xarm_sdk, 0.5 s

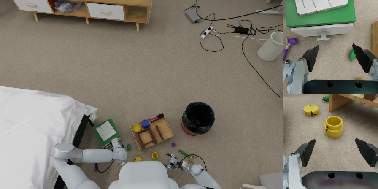R 275 -174 53, 39 77 -50, 89 -45 0, 85. L 382 209 152, 44 20 -88, 39 -92 -1, 73. Camera 46 -5 1562, 50 0 -87, -3 -100 -1
right.set_servo_cartesian([275.2, -173.6, 53.1, 179.9, -60.0, 63.2])
right.set_gripper_position(719)
left.set_servo_cartesian([381.6, 209.2, 151.8, -179.1, -28.7, 22.7])
left.set_gripper_position(612)

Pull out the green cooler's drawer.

right.set_servo_cartesian([275.3, -173.6, 53.2, 179.9, -60.0, 63.1])
right.set_gripper_position(723)
left.set_servo_cartesian([367.5, 226.6, 147.6, -179.7, -29.2, 26.1])
left.set_gripper_position(617)
